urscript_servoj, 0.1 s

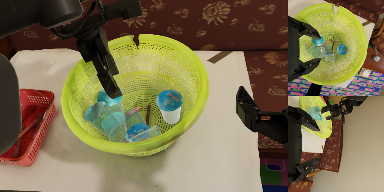R joints 30 -10 -53 -161 -37 58 31, 370 -334 285, 93 25 -28, 26 -96 1, 108. L joints -85 12 -79 -87 26 89 -63, 461 -14 160, -11 -22 -97, -95 -27 17, 84. Camera 3 -193 698, 61 16 -77, 10 -99 -12
servoj([0.5295, -0.1666, -0.9232, -2.8123, -0.6416, 1.0134, 0.5381]) # right
rq_move(0) # right
servoj([-1.4810, 0.2168, -1.3742, -1.5182, 0.4560, 1.5532, -1.0985]) # left
rq_move(57) # left

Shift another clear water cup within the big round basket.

servoj([-1.3758, 0.1825, -1.3546, -1.4788, 0.4247, 1.5293, -1.0341]) # left
rq_move(54) # left
